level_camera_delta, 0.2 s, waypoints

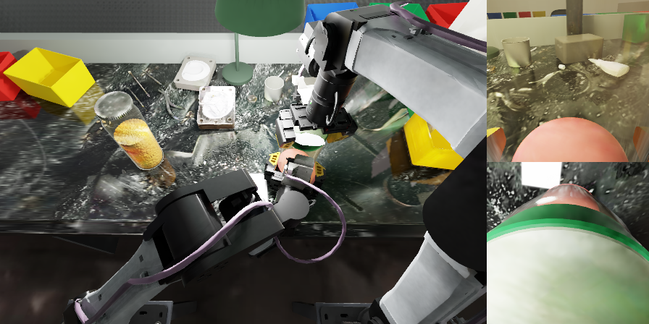R 142 422 294, -2 100 -2, 99 3 16, 94. L 133 521 297, 29 6 95, 96 0 -29, 89. Camera 559, -1 87 49, 100 1 0

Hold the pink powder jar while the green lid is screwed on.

R504491501503499499501 L510499492500507499505
